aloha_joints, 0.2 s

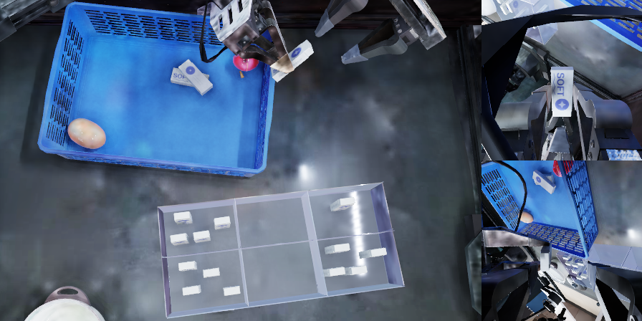R joints -65 9 9 50 75 27, 288 -146 202, -28 68 -67, -38 -73 -57, 47. L joints 43 40 -32 -55 69 41, 272 -83 182, -39 -71 -58, 83 1 -56, 20. Camera 1 0 729, 24 -4 -97, -1 -100 4
[0.748, 0.705, -0.567, -0.955, 1.199, 0.708, 0.31, -1.130, 0.161, 0.162, 0.879, 1.310, 0.467, 0.76]

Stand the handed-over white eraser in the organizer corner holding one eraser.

[0.728, 0.713, -0.555, -0.972, 1.194, 0.707, 0.00, -1.071, 0.175, 0.193, 0.923, 1.243, 0.473, 0.77]
